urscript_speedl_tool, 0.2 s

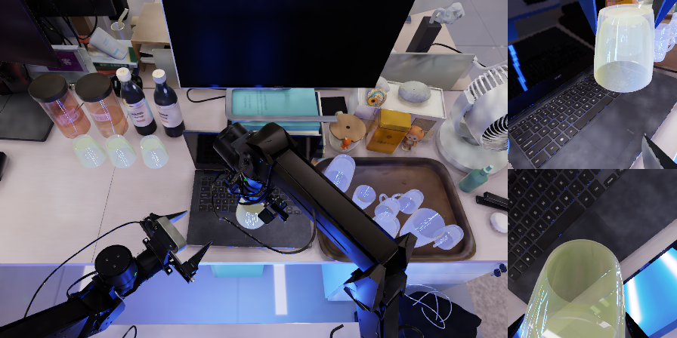R 14 673 310, -1 100 10, 72 8 -69, 59. L -113 710 263, 71 19 68, 67 13 -73, 85. Camera 847, 2 86 51, 100 -2 0

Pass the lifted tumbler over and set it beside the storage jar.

speedl(in_tool([-0.081, -0.036, 0.011, 0.03, 0.00, 0.12]), a=5) # right
rq_move(203) # right
speedl(in_tool([0.005, 0.018, 0.004, -0.01, 0.00, 0.01]), a=5) # left
rq_move(7) # left
